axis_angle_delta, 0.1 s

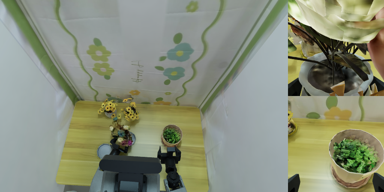R 337 -185 206, 90 6 -44, 7 -100 0, 89. L 413 102 82, 91 -42 -5, -42 -91 1, 82. Camera 64 -33 1323, 49 1 -87, 5 -100 2

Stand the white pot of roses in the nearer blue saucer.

right position: 0.0 0.0 0.0; gripper: 9.0
left position: 0.0 -0.5 0.7; rotation: -0.16 -0.98 0.08 1.1; gripper: 4.2
